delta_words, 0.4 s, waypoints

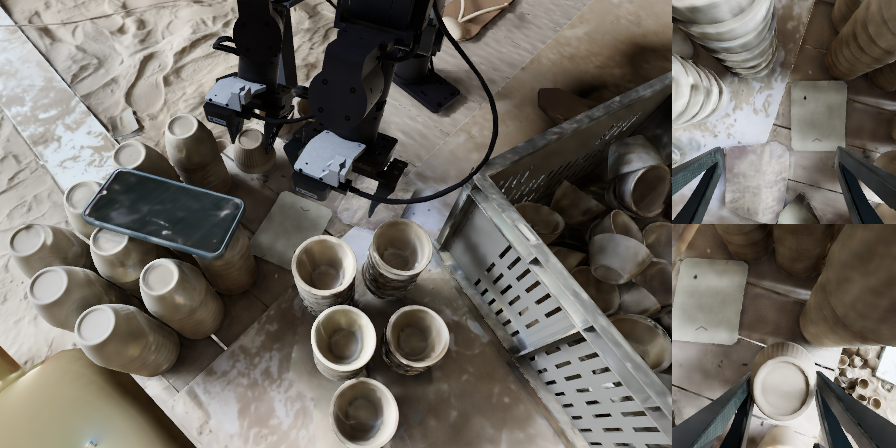R -129 527 412, -18 84 -50, -95 -1 33, 54. L 5 478 285, -18 91 -38, -91 -1 41, 97. Camera 574, 0 89 45, 100 0 0

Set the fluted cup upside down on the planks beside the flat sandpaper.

R right 3 down 12 away 2 tipaway 0 close 4 L right 0 open 1
